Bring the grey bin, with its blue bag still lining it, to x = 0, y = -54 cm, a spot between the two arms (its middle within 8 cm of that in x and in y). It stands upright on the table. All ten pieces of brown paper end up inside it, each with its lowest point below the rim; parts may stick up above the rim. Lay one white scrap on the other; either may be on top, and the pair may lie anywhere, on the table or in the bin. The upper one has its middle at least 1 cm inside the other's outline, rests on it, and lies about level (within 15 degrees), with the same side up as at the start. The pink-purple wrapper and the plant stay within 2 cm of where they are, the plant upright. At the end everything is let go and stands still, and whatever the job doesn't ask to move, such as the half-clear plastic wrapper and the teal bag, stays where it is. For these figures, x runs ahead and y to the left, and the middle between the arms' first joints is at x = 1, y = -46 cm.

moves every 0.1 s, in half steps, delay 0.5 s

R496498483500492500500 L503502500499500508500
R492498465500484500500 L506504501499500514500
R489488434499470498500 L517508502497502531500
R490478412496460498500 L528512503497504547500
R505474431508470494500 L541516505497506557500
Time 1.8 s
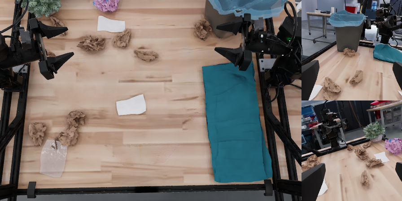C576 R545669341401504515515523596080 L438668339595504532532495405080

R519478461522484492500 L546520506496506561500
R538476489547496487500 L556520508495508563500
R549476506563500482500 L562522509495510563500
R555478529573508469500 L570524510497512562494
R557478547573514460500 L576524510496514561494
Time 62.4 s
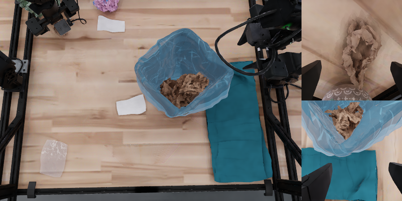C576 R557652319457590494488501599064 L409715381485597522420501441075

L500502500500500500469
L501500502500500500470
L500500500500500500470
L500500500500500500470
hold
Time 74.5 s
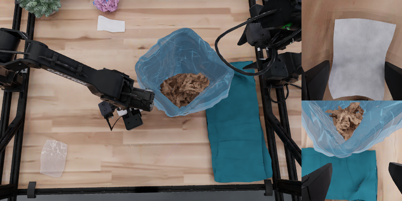C576 R557652319457590494488501599064 L479712302516598507459501591057

L476498606494410502490
L488496598494410499490
L491496596494410499490
L496496592496412498490
L497496591496412495490
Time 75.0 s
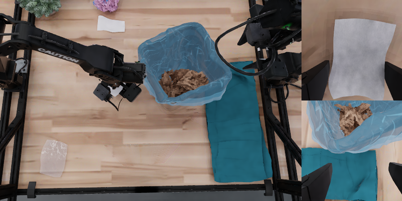C576 R557652319457590494488501599064 L468712327506599515415497552057

L499494589498410494490
L499494589496410495490
L502494587498410494490
L500494585499412496490
L501492580500414497490
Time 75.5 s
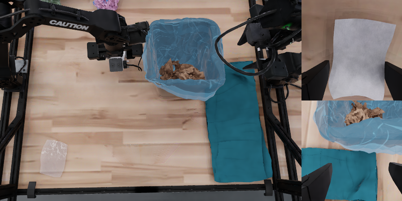C576 R557652319457590494488501599064 L466711351495599513403498477057

L502494571500416497490
L499492552500426503490
L499492537499434506490
L500510516499460506490
L498532504500482503490
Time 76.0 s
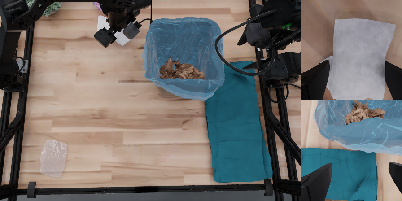C576 R557652319457590494488501599064 L467711370491599508441501419057

L501534502
L501526502
L501512502
L500504500
L500500500500498500518
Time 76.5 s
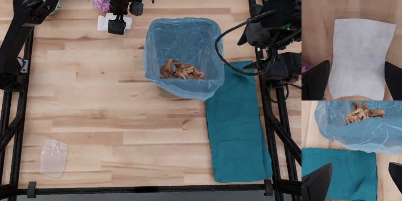C576 R557652319457590494488501599064 L466713380484599502490500401057

L500498500500500500518
L501498502500500500515
L501498502
hold
hold
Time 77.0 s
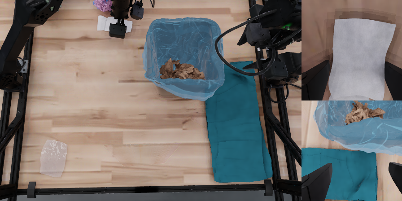C576 R557652319457590494488501599064 L467716380484599502490500400057

hold
L503482497
L504460499
L506430495503500495500
L506410492505500491500
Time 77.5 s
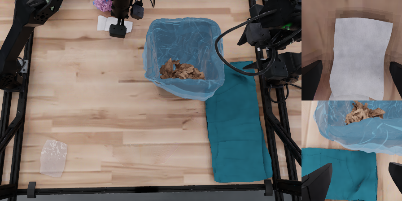C576 R557652319457590494488501599064 L467716380484599502491500400073

L478406474503500495500
L450412455
L426424442497500505500
L419430440495500507500
L440452456
L463470471
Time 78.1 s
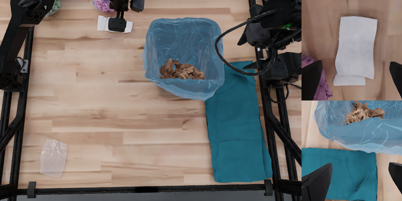C576 R557652319457590494488501599064 L468702379487599504490503401073

L484488487
L493496495
hold
hold
hold
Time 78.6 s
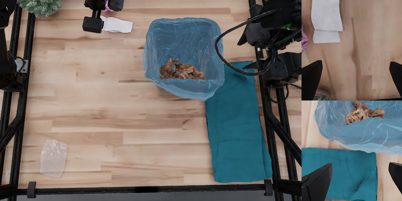C576 R557652319457590494488501599064 L452684367484599502490500401073

hold
hold
hold
hold
hold
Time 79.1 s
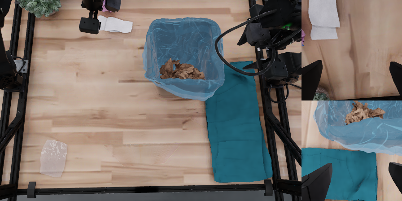C576 R557652319457590494488501599064 L451683366484599502490500400073

hold
hold
hold
hold
hold
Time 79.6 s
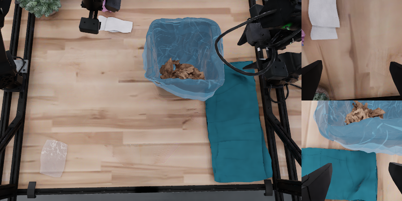C576 R557652319457590494488501599064 L451683366484599502490500400073

done
